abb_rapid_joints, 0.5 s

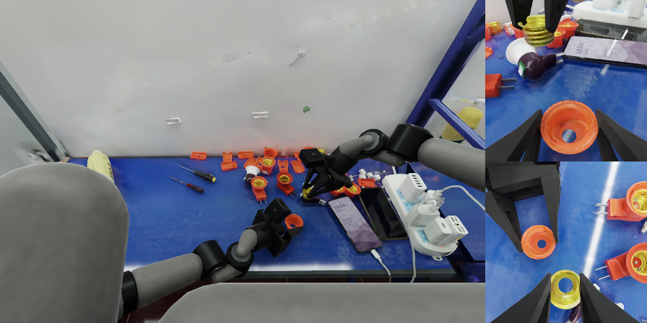R joints -28 58 -42 -111 3 8 -70, 438 -111 92, -18 55 -82, 96 28 -2, 24. L joints -5 42 -60 -106 14 -9 -2, 386 -73 27, 49 -83 -25, -86 -50 -1, 46. Torso joints 633. Base. Camera 66 60 586, 69 0 -72, 0 -100 0
T_ROB_R: MoveAbsJ [-28.4,58.4,-41.6,-111.5,3.3,7.9,-70.3], vmax, fine, tool0;
T_ROB_R: g_MoveTo 23.9;
T_ROB_L: MoveAbsJ [-5.4,42.4,-60.2,-106.1,14.0,-9.2,-1.5], vmax, fine, tool0;
T_ROB_L: g_MoveTo 45.7;
Set_torso [632.6];
Set_base [0.0,0.0,0.0];

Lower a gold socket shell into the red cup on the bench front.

T_ROB_R: MoveAbsJ [-27.0,59.5,-45.4,-115.7,-0.5,6.7,-69.1], vmax, fine, tool0;
T_ROB_R: g_MoveTo 13.8;
T_ROB_L: MoveAbsJ [-5.4,42.4,-60.2,-106.1,14.0,-9.2,-1.6], vmax, fine, tool0;
T_ROB_L: g_MoveTo 38.2;
